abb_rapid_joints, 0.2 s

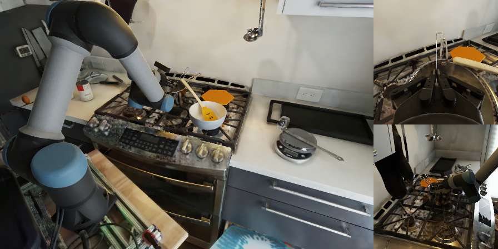R joints -185 -49 110 -209 -102 16, 734 23 138, 81 -27 -52, -38 -91 -12, 4. Camera -207 -451 635, 74 32 -60, 38 -92 -2
MoveAbsJ [-184.8,-48.8,109.6,-208.6,-101.6,15.6], vmax, fine, tool0;
g_MoveTo 3.9;

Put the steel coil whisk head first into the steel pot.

g_MoveTo 15.7;
